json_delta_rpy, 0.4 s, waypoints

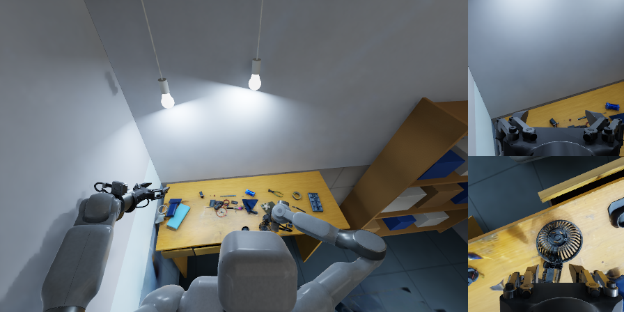R 483 -209 61, 31 3 -95, 21 97 11, 48. L 415 334 517, 78 -23 -59, -26 -97 3, 89. Camera -84 11 1212, 70 0 -71, 2 -100 1

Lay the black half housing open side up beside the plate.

{"right": {"position": {"x": 11.1, "y": 2.0, "z": -4.2}, "rotation": {"roll": -3.7, "pitch": 8.0, "yaw": -9.0}, "grip": 0.52}}
